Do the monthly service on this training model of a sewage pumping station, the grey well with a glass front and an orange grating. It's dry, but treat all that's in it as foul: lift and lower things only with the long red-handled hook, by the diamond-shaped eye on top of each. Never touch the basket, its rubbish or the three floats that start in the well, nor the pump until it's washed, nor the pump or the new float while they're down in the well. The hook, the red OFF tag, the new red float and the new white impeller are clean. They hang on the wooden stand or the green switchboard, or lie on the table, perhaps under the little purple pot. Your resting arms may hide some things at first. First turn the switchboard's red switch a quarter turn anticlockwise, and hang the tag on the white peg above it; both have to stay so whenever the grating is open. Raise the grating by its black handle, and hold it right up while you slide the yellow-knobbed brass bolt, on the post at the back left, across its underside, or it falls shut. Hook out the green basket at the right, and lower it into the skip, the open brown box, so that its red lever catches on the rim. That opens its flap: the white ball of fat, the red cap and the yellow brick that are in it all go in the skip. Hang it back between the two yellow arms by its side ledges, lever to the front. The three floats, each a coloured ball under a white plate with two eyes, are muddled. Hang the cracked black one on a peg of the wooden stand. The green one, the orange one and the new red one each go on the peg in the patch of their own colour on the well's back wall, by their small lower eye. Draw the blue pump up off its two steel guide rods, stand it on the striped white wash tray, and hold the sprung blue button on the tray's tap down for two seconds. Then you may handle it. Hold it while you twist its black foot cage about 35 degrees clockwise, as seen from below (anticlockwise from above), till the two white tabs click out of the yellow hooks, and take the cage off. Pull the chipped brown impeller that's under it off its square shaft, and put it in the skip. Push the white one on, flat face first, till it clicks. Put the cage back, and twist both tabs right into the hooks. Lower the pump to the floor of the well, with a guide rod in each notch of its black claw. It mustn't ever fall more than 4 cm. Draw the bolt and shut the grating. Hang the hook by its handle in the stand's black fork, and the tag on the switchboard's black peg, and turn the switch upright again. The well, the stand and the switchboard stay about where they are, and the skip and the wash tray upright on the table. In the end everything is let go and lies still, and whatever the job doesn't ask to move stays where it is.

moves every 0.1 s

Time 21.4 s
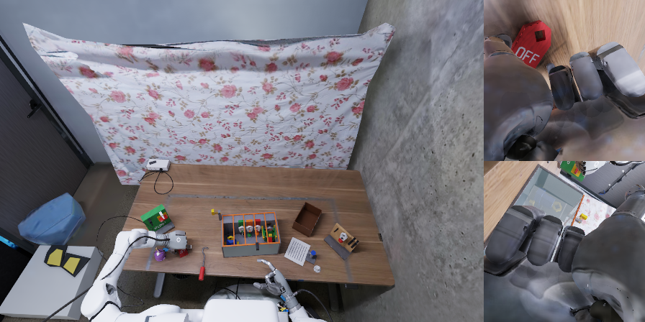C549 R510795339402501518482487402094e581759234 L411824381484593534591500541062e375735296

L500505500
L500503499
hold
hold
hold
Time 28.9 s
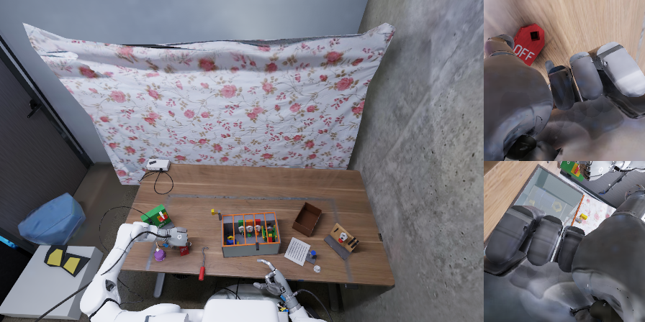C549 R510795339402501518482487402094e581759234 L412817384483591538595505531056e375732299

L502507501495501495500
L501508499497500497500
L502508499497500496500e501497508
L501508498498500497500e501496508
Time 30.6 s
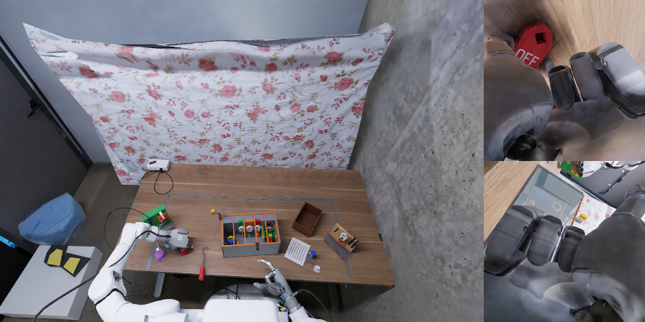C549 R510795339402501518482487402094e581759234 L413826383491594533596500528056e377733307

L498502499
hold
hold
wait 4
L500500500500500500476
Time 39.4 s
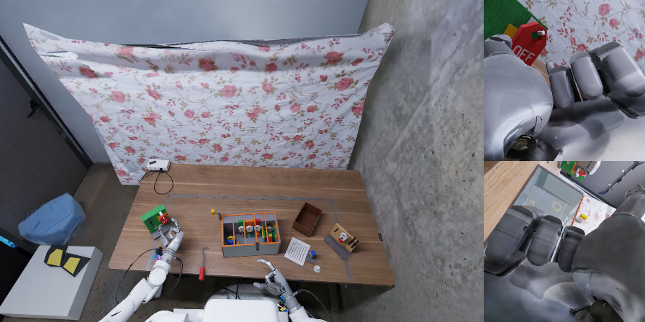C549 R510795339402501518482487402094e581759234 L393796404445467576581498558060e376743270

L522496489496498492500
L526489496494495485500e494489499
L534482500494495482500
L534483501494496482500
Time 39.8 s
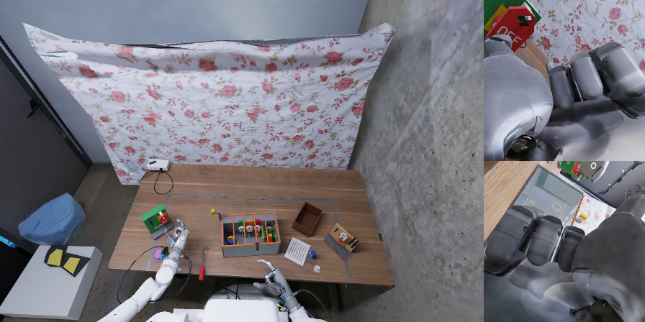C549 R510795339402501518482487402094e581759234 L403794401434487574575488565060e374740269

L531483502494496482500
L529483503494496482500
L527482503494497483500
L526481504495497483500
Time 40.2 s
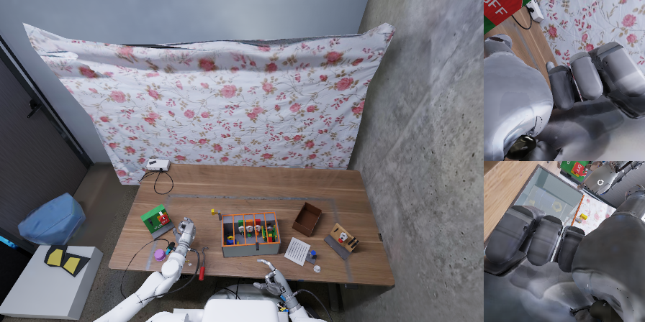C549 R510795339402501518482487402094e581759234 L413790401430512570567478571060e374739270

L523481504495497482500
L522481505495497482500
L519481505495497482500
L518481505495497482500
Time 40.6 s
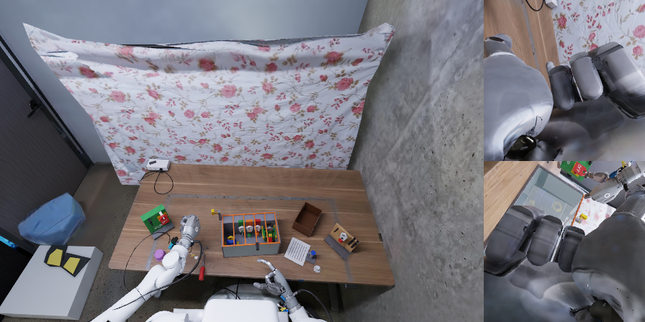C549 R510795339402501518482487402094e581759234 L421786401433538564556470577060e375740271

L515482505495498482500
L514482505495498482500
L512483505495498482500
L511484506495498482500
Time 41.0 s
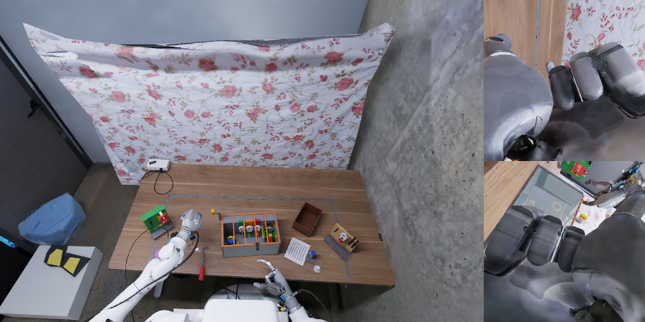C549 R510795339402501518482487402094e581759234 L427782402444561556545465582060e375742273

L509485506495499482500
L507486506495499483500
L504487506495498483500
L505488505495498482500
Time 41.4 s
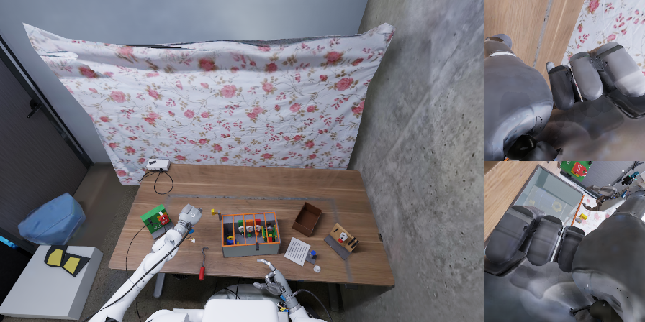C549 R510795339402501518482487402094e581759234 L432778403462579549535463586060e376743274

L504489505495498482500
L503490505495498482500
L503491505495499482500
L503491505495499482500
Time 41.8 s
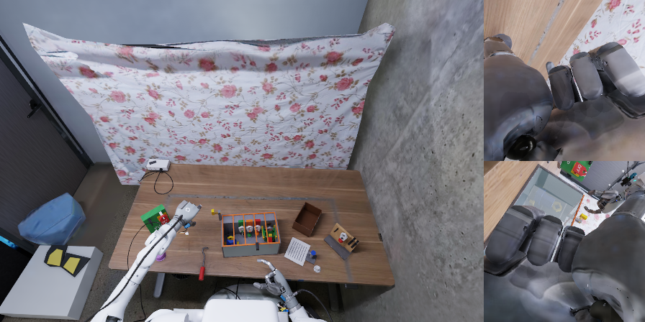C549 R510795339402501518482487402094e581759234 L435775403481589541525464590060e377745275

L502492505494499482500
L502493504494499481500
L501494504495499482500
L502495504495499482500
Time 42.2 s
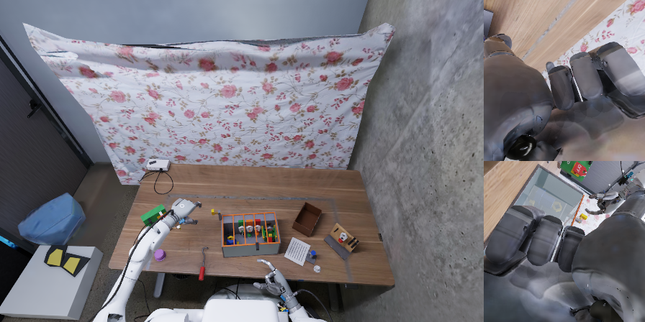C549 R510795339402501518482487402094e581759234 L437773404506594532515467593060e379748277

L503495504495499481500
L503495503495499481500
L503497503494500481500
L504498503494500481500
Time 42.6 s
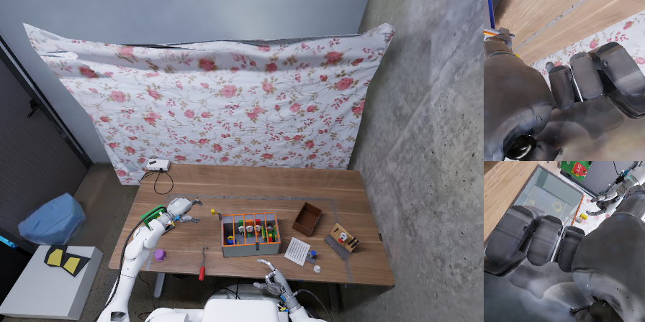C549 R510795339402501518482487402094e581759234 L439771405534591523506473596060e382752278

L504498503494500482500
L505499501494500482500
L505499502495500481500
L505499502495500481500
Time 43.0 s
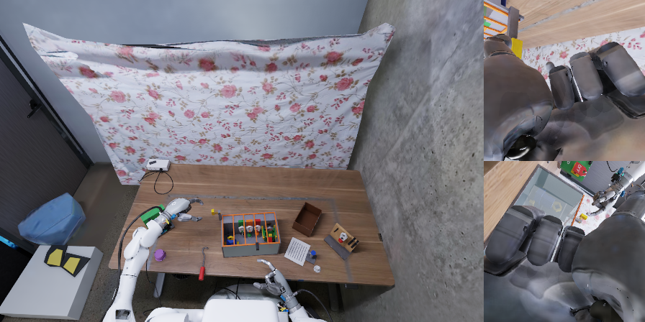C549 R510795339402501518482487402094e581759234 L441769405555582516501480598061e385755280

L506500502495500481500
L506499501495500481500
L506500501495500481500
L507500501495500481500
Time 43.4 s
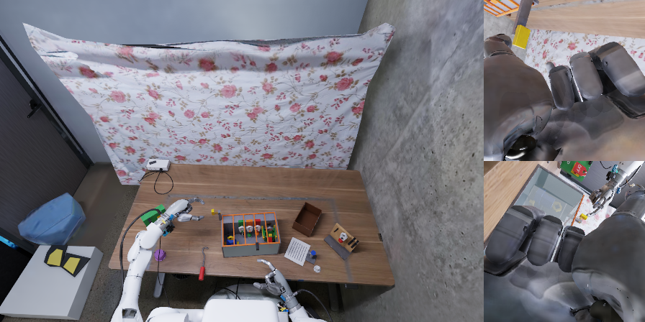C549 R510795339402501518482487402094e581759234 L444768406577563510496489599061e390760282

L507500501495501481500
L508501501495501481500
L504501501497500488500
L505501500497500488500
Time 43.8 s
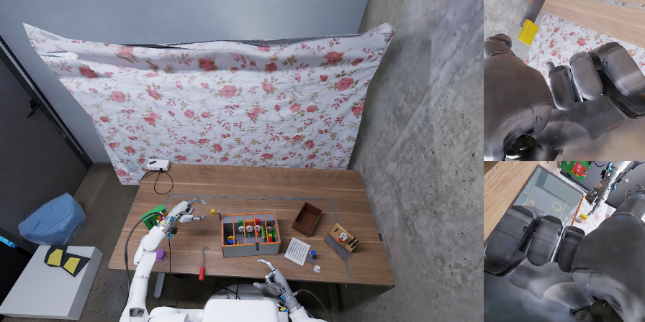C549 R510795339402501518482487402094e581759234 L447769406588547506495496600061e395764283

L506498500497500484500
L506501500497500489500
L503502500499500496500e500500501
hold
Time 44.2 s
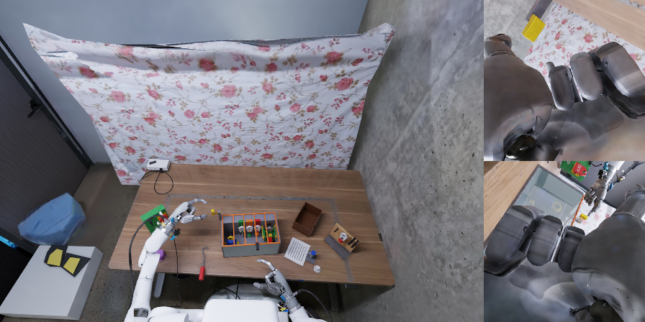C549 R510795339402501518482487402094e581759234 L448768406594534505494500600061e398766283

hold
hold
hold
hold
R495502513 L500500500500500500482
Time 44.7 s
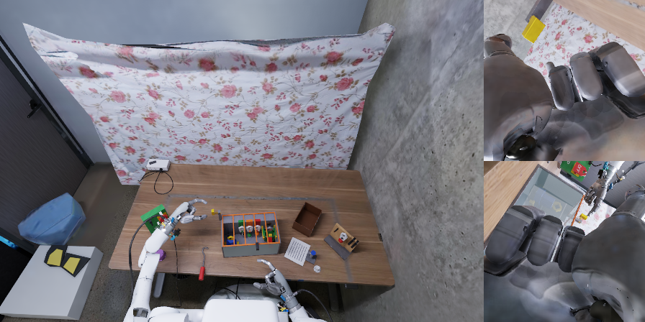C549 R510795339402501518482487402094e581759234 L448768406594534505495500600061e398766284

R491505526 L500500500500500500482
R491503531 L500500500500500500492
R492501530
R495485521
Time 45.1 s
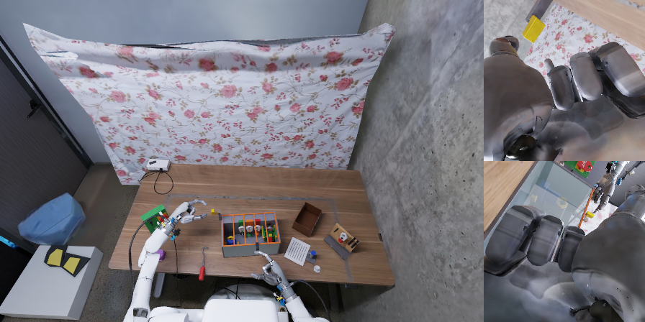C549 R508797349402502518482487403094e579764240 L448768406594534505495500600044e398766284

R497470513
R499474504
R500475502
R501471504
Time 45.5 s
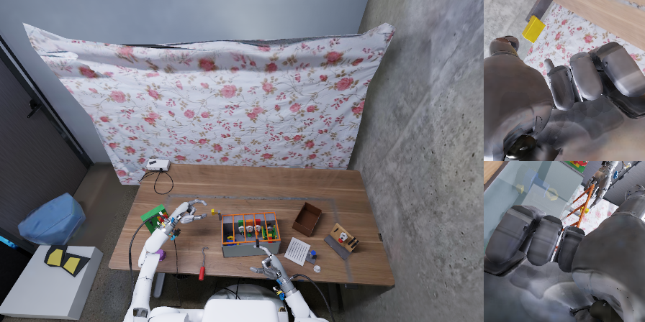C549 R507786353402501518482486403094e582761239 L448768406594534505495500600044e398766284

R501469504
R500469507
R500468510
R500470510
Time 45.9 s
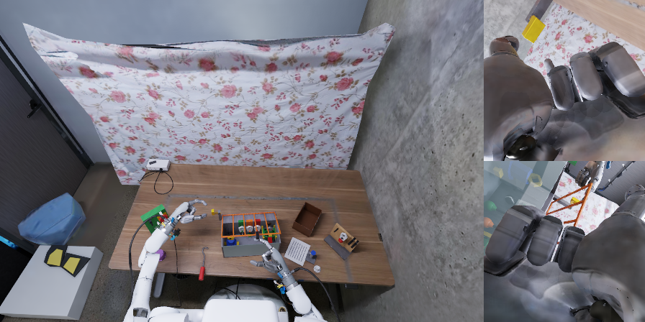C549 R507774357402501518482487402094e586758238 L448768406594534505495500600044e398766284

R499471512 L506502500
R499471516 L513505500
R499473515 L514505499
R499473519 L514505499
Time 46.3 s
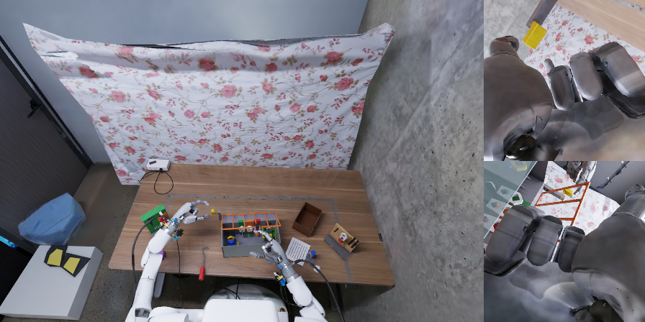C549 R506764362402501518482486403094e588758240 L452769406594534505494500600044e399767283

R499472523 L515505500
R499474521 L514505499
R498476523 L512503499
R497478527 L511503500
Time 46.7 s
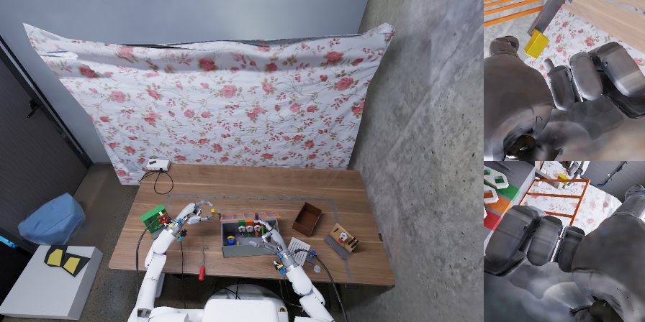C549 R506756372402501518482486403094e590760246 L456771406594534505494500600044e400768283

R498479524 L510503500
R497482524 L506502500
R497485524 L503500500
R497487522
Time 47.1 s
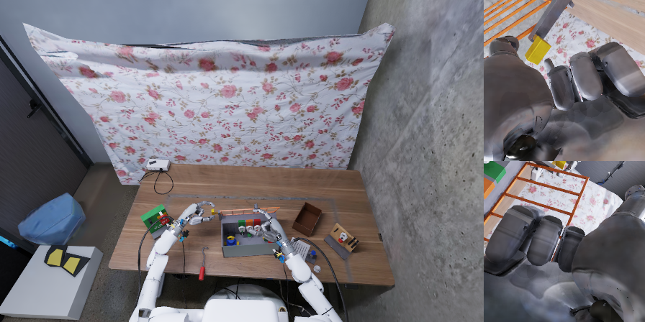C549 R506749381402502518482487403094e590762255 L458772406594534505494500600044e401768283

R498490518
R498494516
R498495513
R499497508
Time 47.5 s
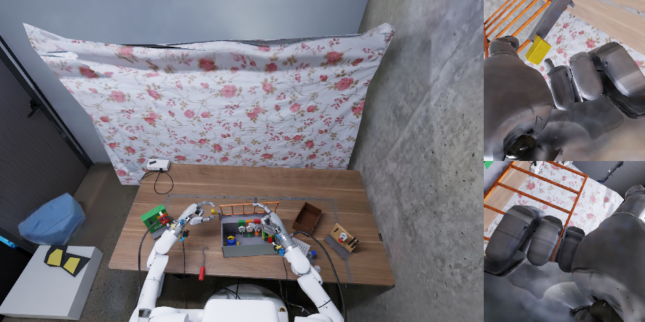C549 R506747387402501518482487402094e589764261 L458772406594534505494500600044e401768283

R499498506
R499499506
R498498507
R498498507
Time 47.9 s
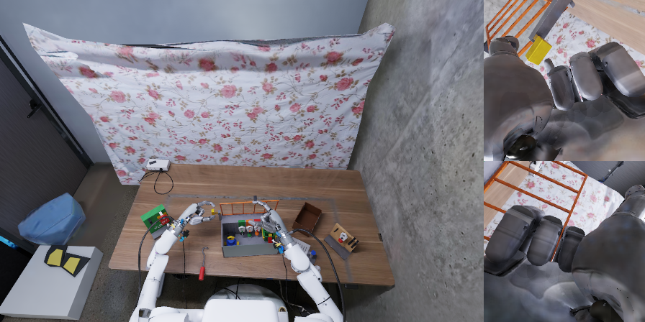C549 R505746389402501518482487402094e589765263 L458772406594534505495500600044e401768283

R498498508
R499499506
R499499503
hold
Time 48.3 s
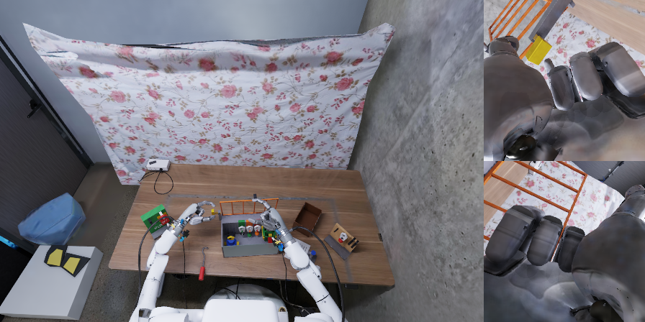C549 R505746391402501518482487402094e589765265 L458772406594534505495500600044e401768283

hold
hold
L500500500500500500466
L500500500500500500466
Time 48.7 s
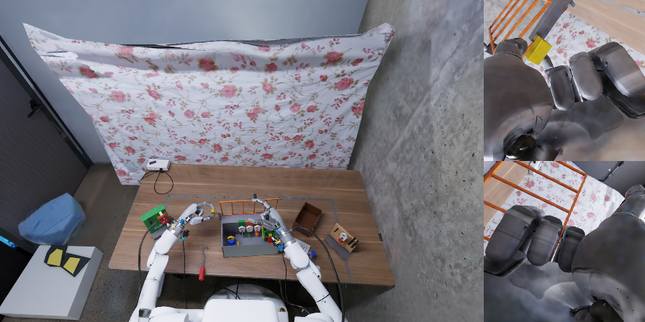C549 R505746391402501518482487402094e589765265 L458772406594534505494500600020e401768283

L500500500500500500487
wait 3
L503500500
L506500500
L508500501
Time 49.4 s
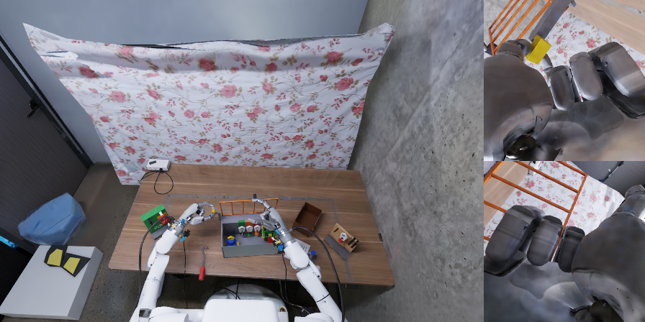C549 R505746391402501518482487402094e589765265 L459772406594534505494500600016e402769283

L508500501
L508500501
L508500500
L505500500
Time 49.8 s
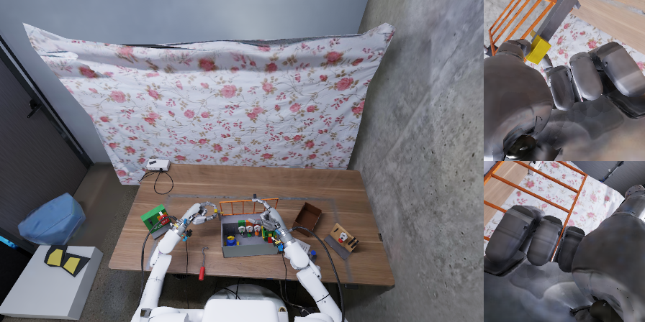C549 R505746391402501518482487402094e589765265 L462772406594534505494500600016e403769283

L502500500
hold
hold
L501500500500500500533
L501500500500500500533
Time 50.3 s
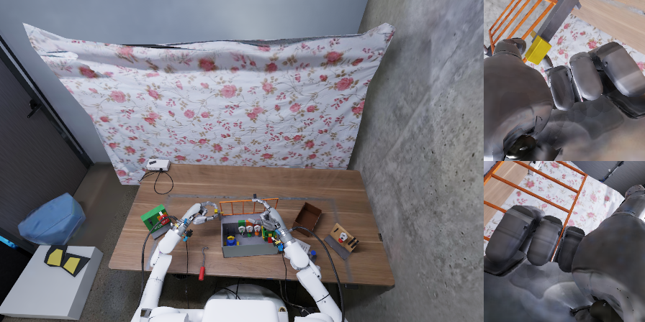C549 R505746391402501518482487402094e589765265 L462772406594534505494500600026e403769283

L500500500500500500518
hold
hold
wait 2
R501502495 L485495499
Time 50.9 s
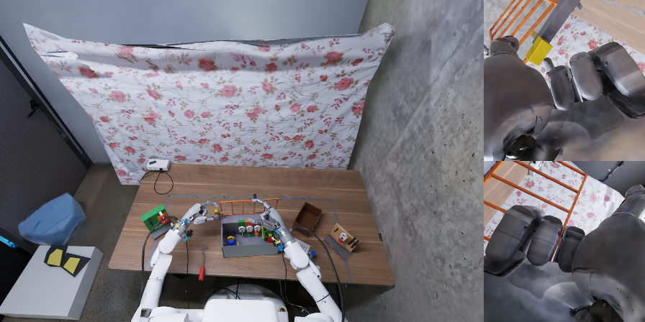C549 R505746391402501518482487402094e589765265 L462771406594534505495500600043e402769283

R502503490 L471490498
R502503491 L475493499
R503503491 L482499500504499508500
R504504488 L485502499507500514500
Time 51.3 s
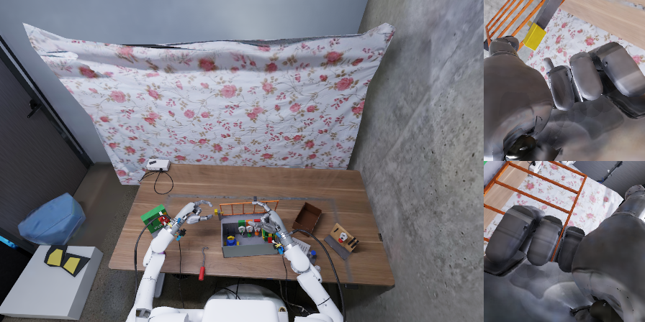C549 R505747387402501517483487402094e589764261 L454770406592540506495496600043e399767283

R502508477501501499500 L484502500509500517500
R501511469501502498500 L488503500510500517500
R490509466502506495500 L491503498510500517500
R481505468503511491500 L492504497510501516500
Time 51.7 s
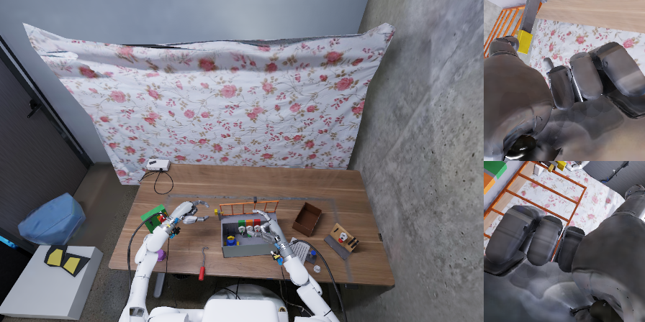C549 R504750378403507525475492404094e589762251 L450771405580559513498481598043e394763284

R483500477502507495500 L496501497506501510500
R483498483501507495500 L496502495506501510500
R483500489501511490500 L495505493509502514500
R476494489500512489500 L494505489510503516500
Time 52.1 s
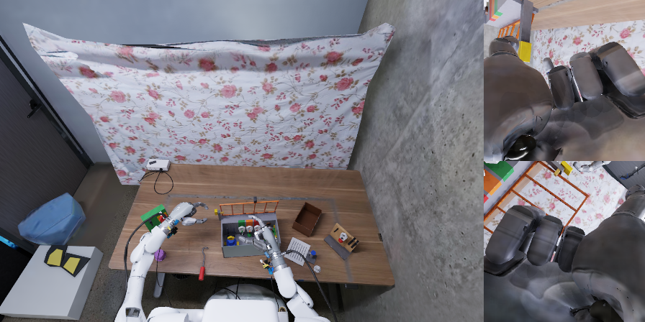C549 R497751372410519538460498408094e585763246 L448773403568570519505470595043e392761283

R476492494499512490500 L494505488510503516500
R473486500497512491500 L495505485511504516500
R470483503496511491500 L496506484511505515500
R478483501498505496500 L496507481510505515500
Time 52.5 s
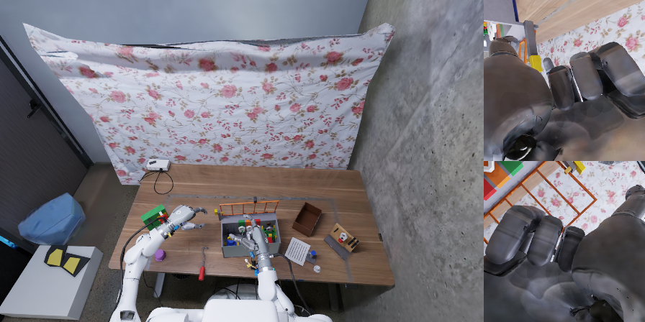C549 R489748374422534552445500416094e574770252 L446776398553580528518457589043e389759279

R487488497 L497507480510506516500
R498497499 L498507477510507516500
L498507475509507515500
L498509473509507515500
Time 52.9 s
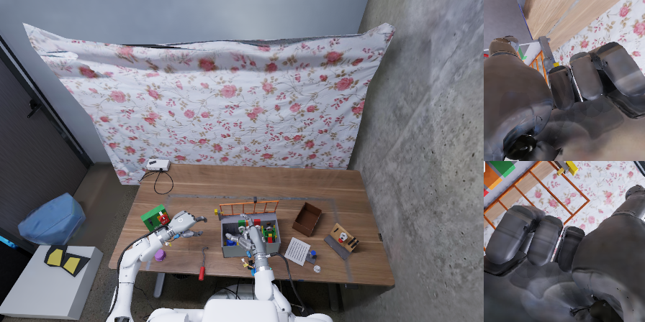C549 R487747373421534551446500416094e572771255 L445780390539585535534452581043e387757275

L499509471509508515500
L500509469508508515500e495492479
L500510468508508515500
L501512465508509516500
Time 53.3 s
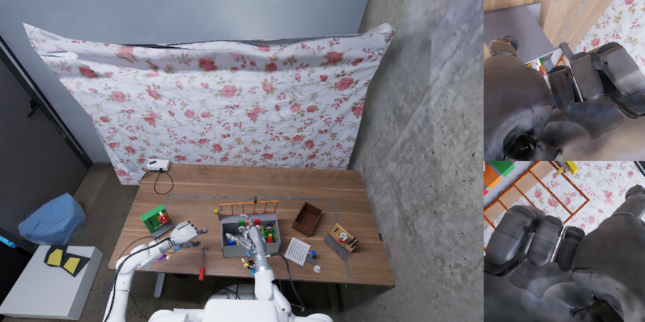C549 R487746373421534551445500416094e572771255 L444785377522587543555452568043e385755266

L502512465507510515500
L502512465506510515500
Re495501496 L502514465506510515500e495486475
Re495501495 L502508477504506509500e493486482
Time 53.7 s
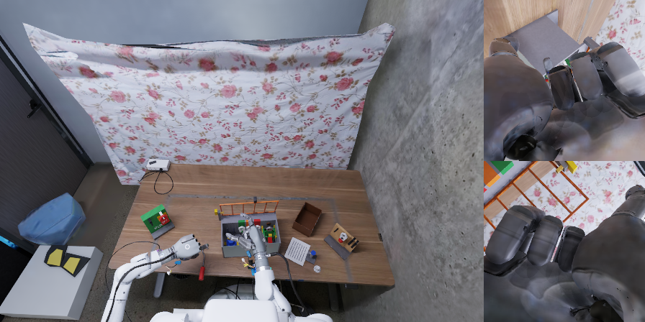C549 R487746373421534552446501416094e572772254 L444790365511586550572459555043e384752258

R500502500 L502510476503507509500
R500502500 L501515472504509513500
L503510477503507509500
L504510477503507509500e496486484
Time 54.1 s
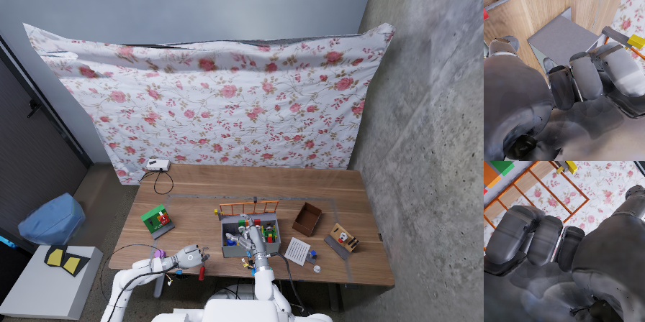C549 R487746373421534551445501416094e571772254 L444795357505585553582466547043e383749252

L501516473504509512500e495482481
L503512477502507508500
L503513479502508508500
L500518477504511513500
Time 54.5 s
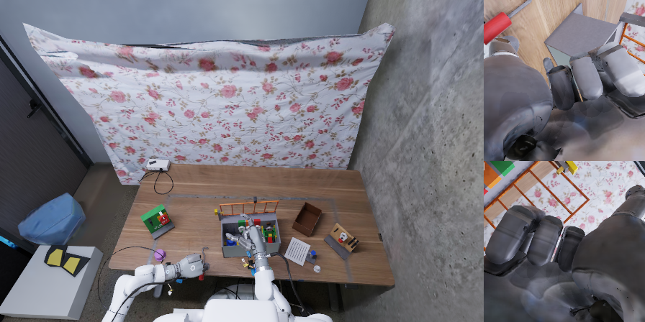C549 R487746373421534551445500416094e571772253 L443801349498581559591478534043e381743247

L503523472504513514500
L504523474503513512500
L504515483501509507500
Re495500496 L503515488501509506500
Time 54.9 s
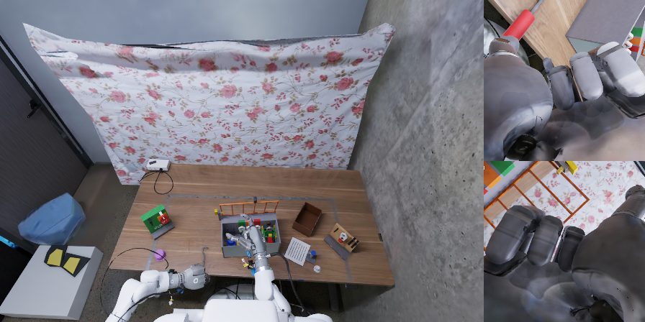C549 R487746373421534551445501416094e571772253 L443809341495577563598491519043e379738245

Re495500495 L500516491502509507500
L501517489501509506500
L502511492500506504500
L501510495500505503500
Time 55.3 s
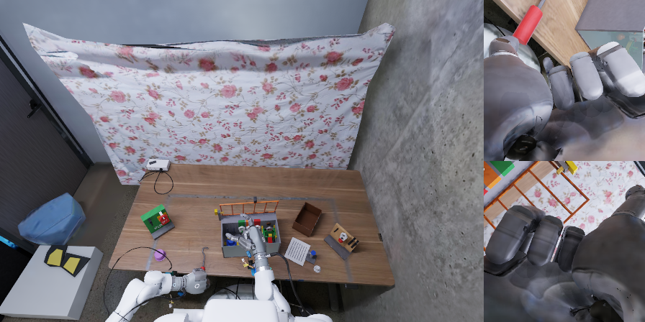C549 R487746373421534551445500416094e570772252 L442813339496575566600498509043e377735247

L499510497500505503500
L499510497500505503500
L499509498500505503500
L499508499500505503500
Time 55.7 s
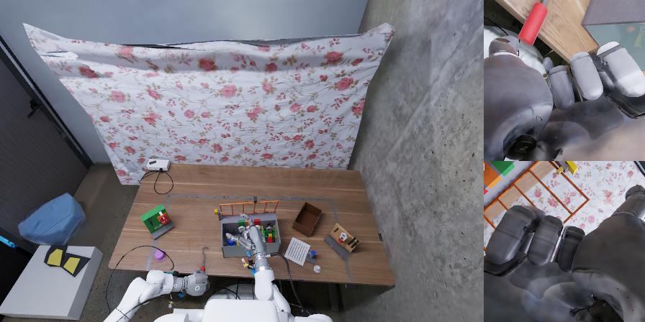C549 R487746373421534551445500416094e570772252 L442817338497574567600502502043e375733250

L499508499500504503500
L499508499500504503500
L499505499
L499502499
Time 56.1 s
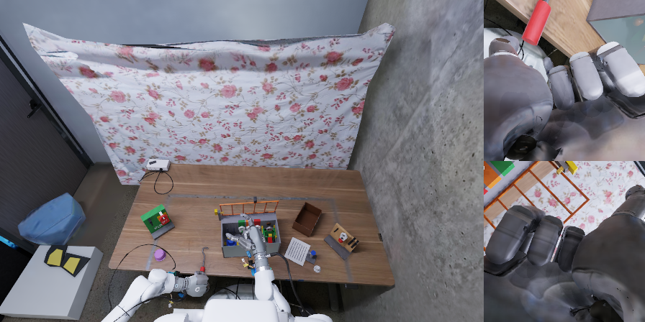C549 R487746373421534551445500416094e570772252 L442819338498574567600505497043e374733253

hold
hold
L499507505500500499500
L499511509499501499500
L499511508
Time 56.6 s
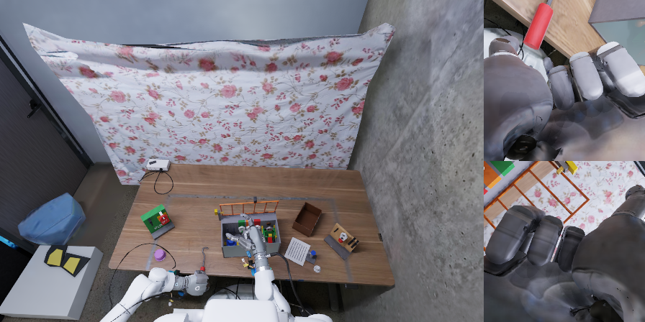C549 R487746373421534551445500416094e570772252 L441822340499575567600505497043e374733255

L500509508
L500508506
L500507506
L500505504
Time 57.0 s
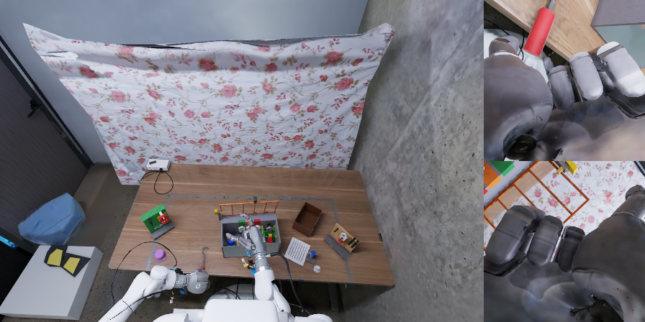C549 R487746373421534551445500416094e570772252 L442824342499575566600504496043e373735258

L499505504
L499505505
L499506506
L500505504
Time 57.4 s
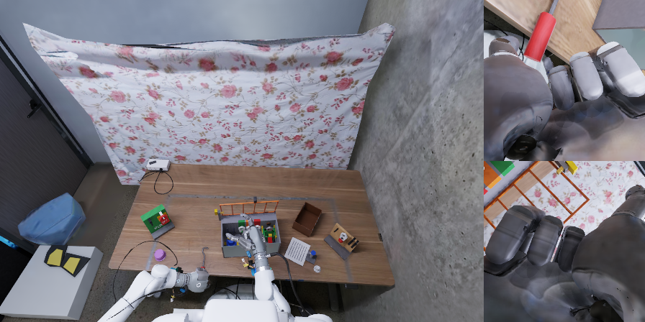C549 R487746373421534551445500416094e570772252 L442826344499575566600504496043e374736260

L500503502
hold
hold
hold
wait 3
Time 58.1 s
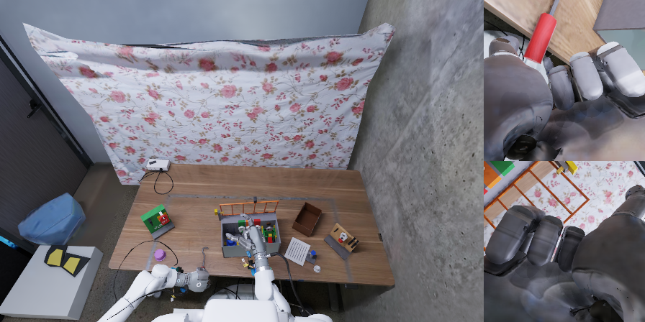C549 R487746373421534551445501416094e570772252 L442827344499575566600504496043e374736261

L499500500500500499460
L499500500500500499460
L499500500500500500481
L500500500500500500485
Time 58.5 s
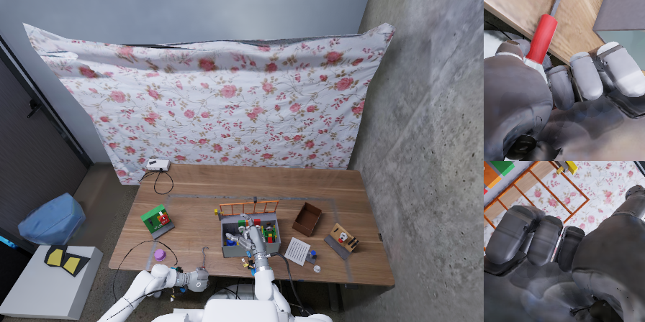C549 R487746373421534551445501416094e570772252 L442827344500575566600504496018e374736261

L500500500500500500485
L500500499500500500485
L500494501
L500488502
L501481509
